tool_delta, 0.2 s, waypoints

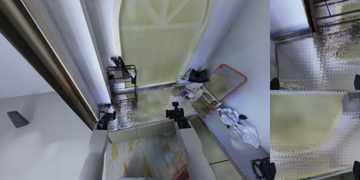R 321 713 441, 8 55 83, 99 -14 0, 89. L -231 740 437, -8 58 81, 99 12 1, 85. Base. Camera 938, 0 72 69, 100 0 0

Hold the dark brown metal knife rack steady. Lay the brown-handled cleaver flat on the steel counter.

R516475492500508501499 L496505498501503499496
